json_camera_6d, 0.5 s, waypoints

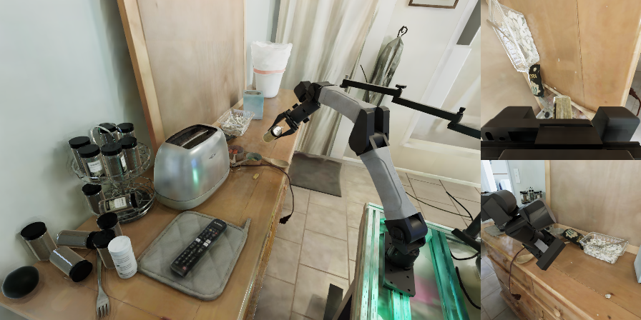R 131 -107 941, -71 53 47, 59 80 -1, 38. Camera 511, 4 -84 -54
{"arm": {"position": [0.131, -0.107, 0.941], "rotation": [0.382, -0.269, 0.884, 0.594, 0.804, -0.012], "gripper": 0.038}}

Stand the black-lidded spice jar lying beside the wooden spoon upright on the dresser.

{"arm": {"position": [0.130, -0.091, 0.953], "rotation": [0.747, 0.437, 0.501, 0.165, 0.608, -0.776], "gripper": 0.000}}
